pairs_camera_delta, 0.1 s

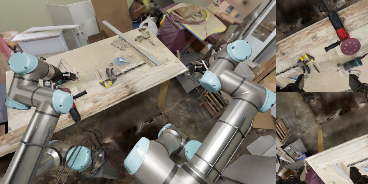R 337 -114 807, -4 9 100, -100 3 -5, 87. L -394 -69 796, -2 9 100, -100 4 -2, 87. Camera 1034, -2 -55 -84

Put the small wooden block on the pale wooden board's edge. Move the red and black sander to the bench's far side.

R: position x=-4 y=-3 z=+7 rotation rx=+0.1 ry=-0.5 rz=-0.7 grip=-40 | L: position x=-3 y=+5 z=+8 rotation rx=+0.0 ry=-0.6 rz=-0.9
